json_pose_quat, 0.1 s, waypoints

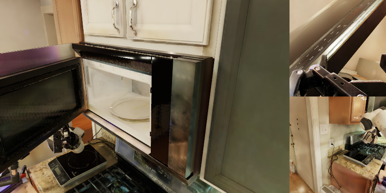R 245 -640 493, -43 -46 78, -37 -70 -61, 88. Camera -126 -1543 1008, 70 62 -35, 67 -74 0
{"arm": {"position": [0.245, -0.640, 0.493], "rotation": [0.251, -0.155, -0.293, 0.909], "gripper": 0.088}}

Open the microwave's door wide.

{"arm": {"position": [0.241, -0.636, 0.458], "rotation": [0.251, -0.160, -0.288, 0.910], "gripper": 0.087}}
